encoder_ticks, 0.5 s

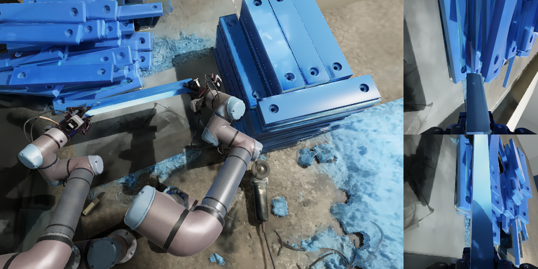R joints 42 -95 122 -134 -35 40, 562 -307 281, 72 43 -55, 62 -2 79, 26. L joints 80 -87 124 -181 -116 85, 580 128 286, 64 -56 -52, 62 -2 79, 26. Camera 58 -217 1265, 27 -8 -96, -30 -95 0
2528,964,3442,524,1651,2507,26,2961,1056,3461,-17,730,3019,26

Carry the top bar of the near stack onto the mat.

2571,1007,3466,408,1639,2567,0,2989,1099,3468,-62,726,3033,0
